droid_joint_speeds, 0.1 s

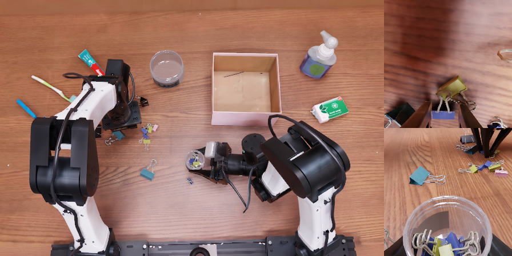R joints 29 121 20 74 -48 -20, 235 21 31, 17 94 -30, 98 -18 -1, 50. L joints -5 116 73 -48 0 -15, 351 219 13, -1 0 -100, 18 -98 0, 23. Camera 25 32 908, 33 0 -94, -3 -100 -1

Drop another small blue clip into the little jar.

[0.00, 0.00, 0.00, 0.00, 0.00, 0.00, 0.51, 0.00, 0.00, 0.00, 0.00, 0.00, 0.00, 0.75]
